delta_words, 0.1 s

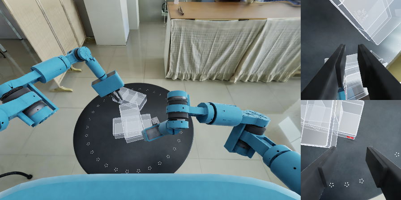R 20 603 329, -18 89 42, 92 1 38, 42. L -182 616 549, 38 92 -8, 90 -34 29, 16. Base. Head 0 50. Camera 730, 0 75 66, 100 0 0

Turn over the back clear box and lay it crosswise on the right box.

R right 7 up 1 away 46 ccw 8 tipleft 1 open 1 L left 23 up 3 away 24 tipaway 2 ccw 7 tipright 1 close 1 B500500500
